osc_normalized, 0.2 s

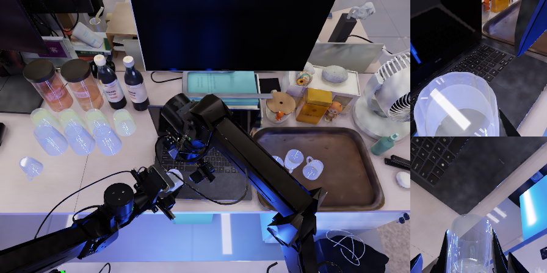R 290 8 194, 0 21 -98, -76 -64 -14, 65. L 277 37 138, 65 -69 -33, -75 -65 -12, 51. Camera -4 -29 847, 51 -3 -86, -1 -100 2

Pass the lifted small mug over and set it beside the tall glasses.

[0.009, -0.119, 0.032, -0.017, 0.014, 0.090, -0.50, -0.003, 0.177, -0.005, -0.009, -0.003, 0.081, 0.80]
